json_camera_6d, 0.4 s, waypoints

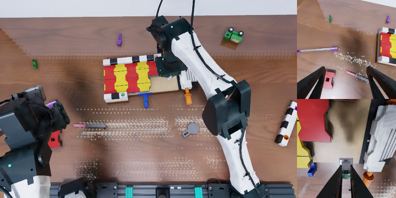R 80 -89 783, 4 36 93, 98 -18 2, 13. L -294 31 618, -23 -39 89, 94 -31 10, 68. Camera 794, -2 -35 -93
{"right": {"position": [0.080, -0.089, 0.783], "rotation": [-0.174, -0.916, 0.362, 0.984, -0.178, 0.023], "gripper": 0.013}, "left": {"position": [-0.294, 0.031, 0.618], "rotation": [-0.239, -0.866, -0.440, 0.944, -0.313, 0.104], "gripper": 0.068}}

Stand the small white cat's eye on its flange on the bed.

{"right": {"position": [0.055, -0.078, 0.784], "rotation": [-0.128, -0.929, 0.347, 0.992, -0.128, 0.022], "gripper": 0.000}, "left": {"position": [-0.294, 0.030, 0.618], "rotation": [-0.234, -0.865, -0.443, 0.945, -0.309, 0.106], "gripper": 0.068}}
